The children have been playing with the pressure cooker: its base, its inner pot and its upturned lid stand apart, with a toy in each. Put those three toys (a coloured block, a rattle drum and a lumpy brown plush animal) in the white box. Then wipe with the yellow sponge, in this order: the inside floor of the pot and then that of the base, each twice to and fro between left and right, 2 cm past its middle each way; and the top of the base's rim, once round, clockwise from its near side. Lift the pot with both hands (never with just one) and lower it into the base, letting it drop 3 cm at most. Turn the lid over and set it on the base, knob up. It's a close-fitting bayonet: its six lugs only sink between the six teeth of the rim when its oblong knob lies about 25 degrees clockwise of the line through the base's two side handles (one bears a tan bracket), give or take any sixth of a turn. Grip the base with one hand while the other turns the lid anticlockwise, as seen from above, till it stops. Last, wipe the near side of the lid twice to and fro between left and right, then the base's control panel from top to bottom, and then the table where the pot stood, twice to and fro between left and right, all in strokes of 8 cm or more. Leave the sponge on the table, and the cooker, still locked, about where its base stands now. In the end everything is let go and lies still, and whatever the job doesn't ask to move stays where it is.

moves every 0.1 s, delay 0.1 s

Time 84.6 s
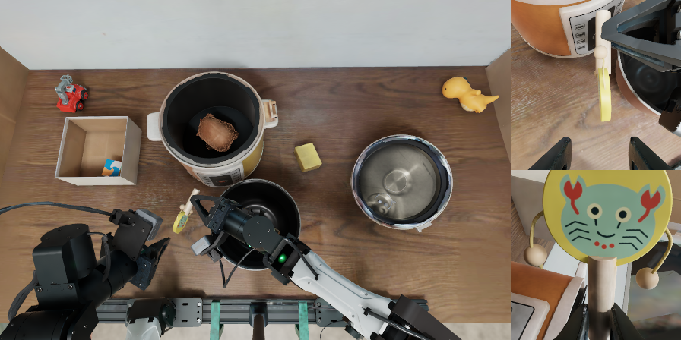C574 R462656277414513549480403490014 L452648259534580550588492453036

L504501502498502498500
L504501502498502498500
L504501502499502498500
L503500501
L502499501
hold
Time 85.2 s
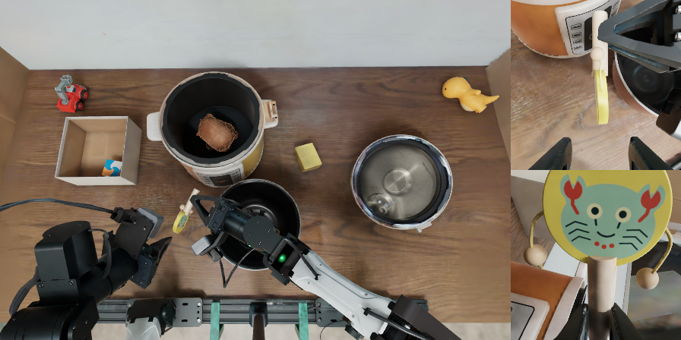C574 R462656277414513549480403490014 L453649259536580548587490452036

hold
hold
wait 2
L498506503499498502500
L497513505499496504500
L500520508498496504500
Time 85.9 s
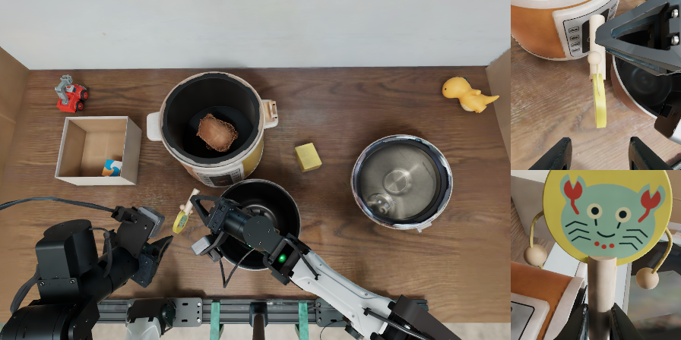C574 R462656277414513549480403490014 L454649260536579549587490451036

L500522508498495503500
L499517506498495503500
L499515505498495502500
L500513505499496502500
L499513505499496502500
